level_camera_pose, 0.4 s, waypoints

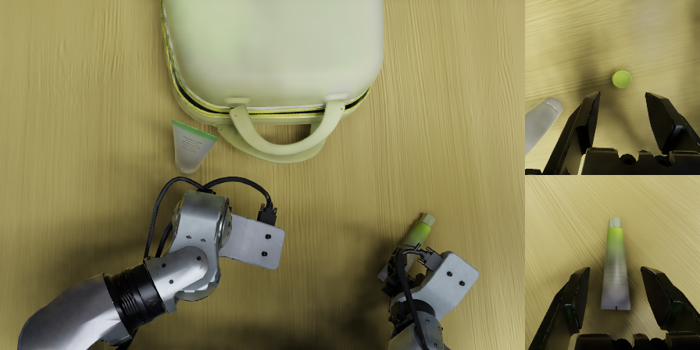R 368 791 70, 34 67 66, 82 14 -56, 50. L 77 772 91, 15 99 -3, -22 0 -98, 46. Camera 841, 18 96 23, 98 -19 0
R592698268534567566582514444050 L519693273515599497478500402046

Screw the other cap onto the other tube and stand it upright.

R597707277535567565581513443050 L520706272515599497477500403045
